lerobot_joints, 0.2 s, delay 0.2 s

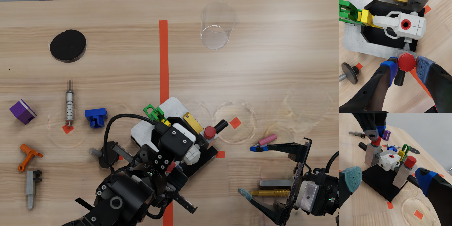R joints 19 48 -65 46 1 15 81, 236 -145 134, 35 94 -2, 89 -33 32, 69. L joints -12 -15 45 106 -17 8 72, 251 -9 123, 38 -33 -87, -65 -76 0, 22. Camera 129 -4 816, 30 -1 -95, -4 -100 0
{"right_j1.pos": 19.0, "right_j2.pos": 47.9, "right_j3.pos": -65.4, "right_j4.pos": 45.8, "right_j5.pos": 1.5, "right_j6.pos": 14.8, "right_j7.pos": 80.9, "right_grip.pos": 73, "left_j1.pos": -11.6, "left_j2.pos": -15.4, "left_j3.pos": 44.9, "left_j4.pos": 106.3, "left_j5.pos": -17.2, "left_j6.pos": 8.5, "left_j7.pos": 72.4, "left_grip.pos": 24}

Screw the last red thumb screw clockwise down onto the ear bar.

{"right_j1.pos": 19.0, "right_j2.pos": 47.9, "right_j3.pos": -65.4, "right_j4.pos": 45.8, "right_j5.pos": 1.5, "right_j6.pos": 14.8, "right_j7.pos": 80.9, "right_grip.pos": 74, "left_j1.pos": -17.0, "left_j2.pos": -20.1, "left_j3.pos": 44.7, "left_j4.pos": 103.1, "left_j5.pos": -27.9, "left_j6.pos": -9.2, "left_j7.pos": 69.5, "left_grip.pos": 0}
